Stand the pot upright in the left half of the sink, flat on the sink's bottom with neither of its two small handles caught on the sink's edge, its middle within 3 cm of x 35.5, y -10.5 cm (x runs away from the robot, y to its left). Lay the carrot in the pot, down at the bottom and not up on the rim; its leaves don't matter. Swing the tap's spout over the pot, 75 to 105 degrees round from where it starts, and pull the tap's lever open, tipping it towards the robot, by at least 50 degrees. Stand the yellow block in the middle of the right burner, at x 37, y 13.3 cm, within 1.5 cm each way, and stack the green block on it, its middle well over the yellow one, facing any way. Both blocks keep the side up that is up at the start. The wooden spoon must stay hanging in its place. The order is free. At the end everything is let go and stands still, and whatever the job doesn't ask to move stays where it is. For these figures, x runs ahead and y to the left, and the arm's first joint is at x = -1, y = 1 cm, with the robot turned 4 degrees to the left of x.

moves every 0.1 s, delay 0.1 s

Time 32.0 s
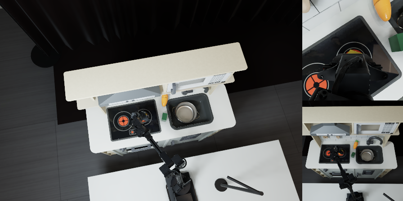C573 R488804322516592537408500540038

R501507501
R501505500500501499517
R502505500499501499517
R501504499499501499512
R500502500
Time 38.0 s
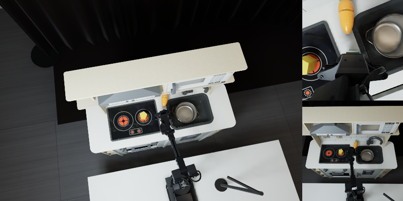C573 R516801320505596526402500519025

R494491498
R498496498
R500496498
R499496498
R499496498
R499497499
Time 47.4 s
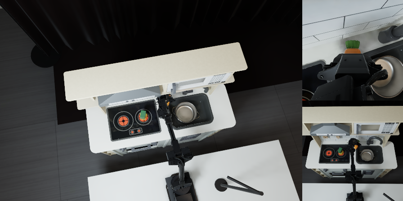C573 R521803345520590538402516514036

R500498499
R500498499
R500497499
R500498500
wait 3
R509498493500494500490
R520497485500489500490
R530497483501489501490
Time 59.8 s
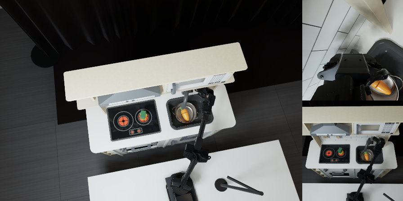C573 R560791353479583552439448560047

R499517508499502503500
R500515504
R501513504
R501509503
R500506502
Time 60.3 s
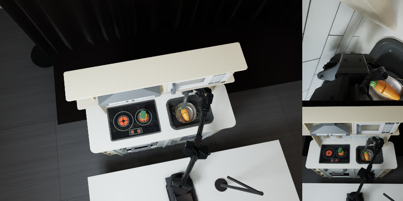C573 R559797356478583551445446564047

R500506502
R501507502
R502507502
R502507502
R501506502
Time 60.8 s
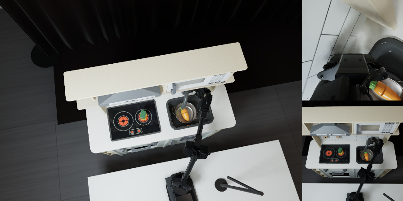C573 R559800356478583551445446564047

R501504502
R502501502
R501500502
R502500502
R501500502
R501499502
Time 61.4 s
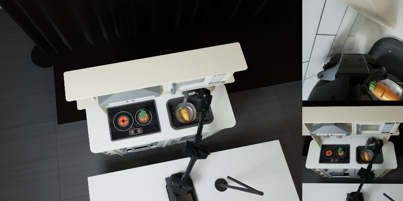C573 R559802356478583551445446564047

R502500501
hold
hold
hold
R503497496
R505493492501501499500
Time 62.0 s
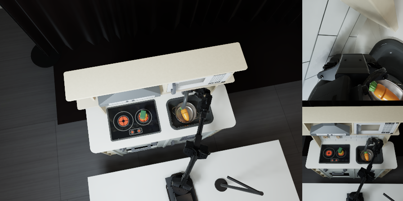C573 R559802357478583552444446563047

R506496488
R507498485
R506497489
R504499491
R505501492
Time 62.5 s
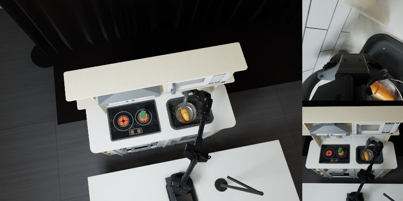C573 R559804352478583551444446563048

R505501491
R505500493
R505500494
R505502494
R505502494
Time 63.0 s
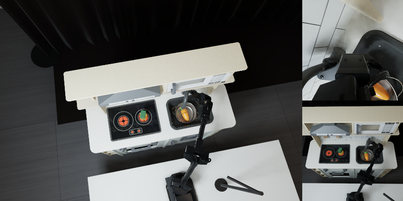C573 R560806349478583551444446563048

R505502494
R504499496
R503498497
R503498498
R503498499
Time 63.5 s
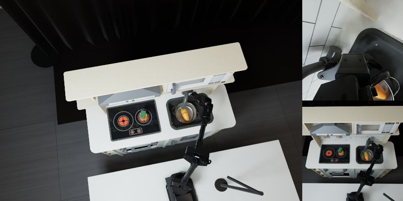C573 R560807347478583551444446563048

R503498499
R502498499
R503498499
hold
hold
hold
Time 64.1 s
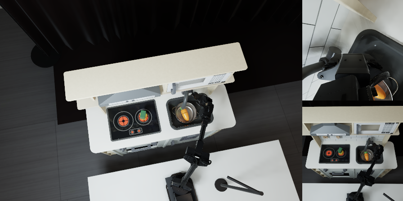C573 R561806347478583552444446563048

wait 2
R502489497
R506478493500500499500
R513466484500498494506
R518460474499495491506
R523458471501493488500
R525461469501492485500
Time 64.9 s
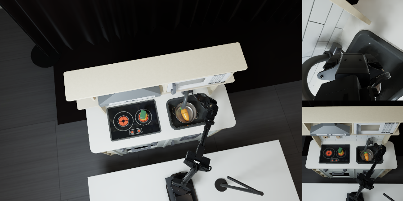C573 R565795340481584550437451560052

R521470474500494488500
R516478481500497492500
R508489490499498495500
R503496496
R501499498
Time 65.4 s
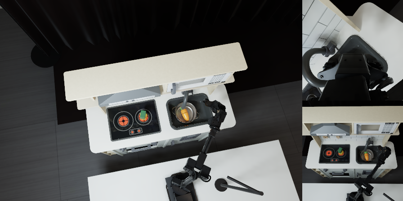C573 R573784331490586550426460554053

hold
hold
hold
hold
hold
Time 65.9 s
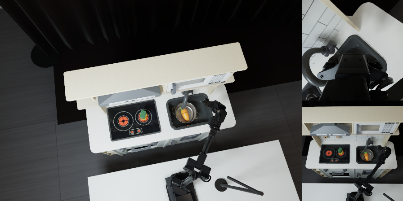C573 R573784331491586550425461554053

hold
hold
hold
hold
hold
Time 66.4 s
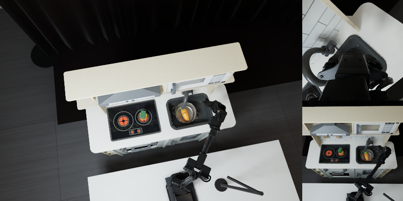C573 R573784331491586549425461554053

hold
hold
hold
hold
hold
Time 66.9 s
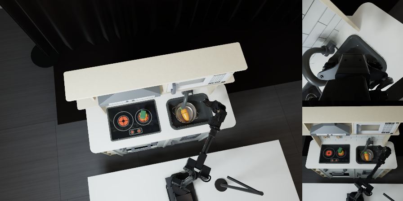C573 R573784331491586549425461554053

hold
hold
hold
hold
hold
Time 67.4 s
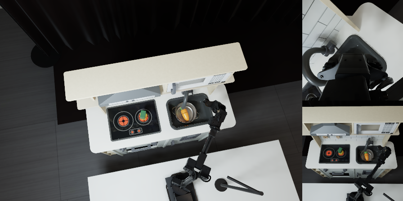C573 R573784331491586549425461554053

done
